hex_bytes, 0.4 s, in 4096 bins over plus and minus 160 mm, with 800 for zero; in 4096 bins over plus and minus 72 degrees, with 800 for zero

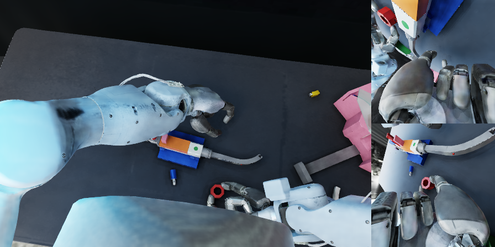R 82 749 82, -63 34 69, 74 0 68, 30, tips -53 -74 198, -51 -111 199, -27 -76 98, -7 -80 92, 11 -87 83. L 97 741 253, 37 88 -29, 48 8 87, 28, tips -48 78 196, -47 114 196, -22 76 100, -3 78 94, 16 85 83. Camera 773, 0 94 33, 100 0 0

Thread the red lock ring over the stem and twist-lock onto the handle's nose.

83E8037EE804801801FFF800800800800800800800800800800800800800800800800800800800800800B20800800800800800800800800800800800800800800800
